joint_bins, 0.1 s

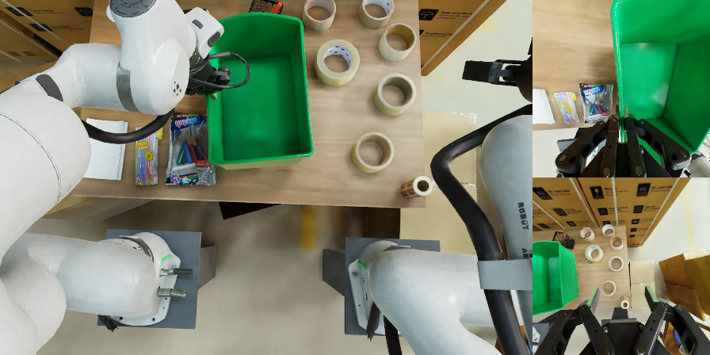R joints -3 -63 -8 -160 -4 126 -4, 349 -368 393, 48 0 -88, -2 -100 -1, 85. L joints -7 -15 -15 -153 -18 140 -13, 382 132 174, 1 -15 -99, 12 -98 15, 5. Camera 70 -4 957, 16 1 -99, 4 -100 0

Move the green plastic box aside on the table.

128 128 128 128 128 128 128 254 128 128 128 128 128 128 128 0
